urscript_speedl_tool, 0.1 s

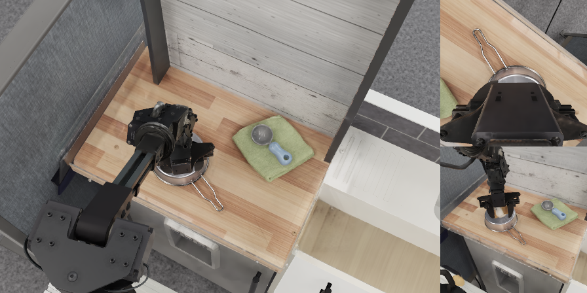R -58 810 313, 0 100 0, -99 0 -14, 38. Camera 874, 0 92 39, 100 0 0

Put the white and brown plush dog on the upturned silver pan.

speedl(in_tool([-0.004, -0.005, 0.041, 0.01, -0.07, 0.06]), a=5)
rq_move(104)
